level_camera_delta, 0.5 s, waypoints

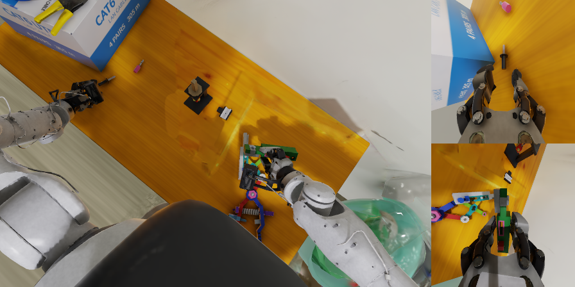R 151 879 193, -36 66 66, 14 -66 74, 31. L -447 1003 470, 37 53 76, 33 69 -64, 36. Camera 1039, 0 97 25, 100 0 0

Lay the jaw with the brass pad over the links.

R509521509487540514485 L500501499500500500499
